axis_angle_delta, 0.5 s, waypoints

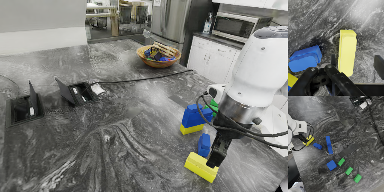R 343 228 104, 1 1 -100, -1 100 1, 64. Camera 379 578 497, 43 -70 -57, -83 -55 5

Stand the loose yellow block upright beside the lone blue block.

position: -0.7 -0.4 0.5; rotation: -0.76 0.64 -0.02 1.4; gripper: 6.4
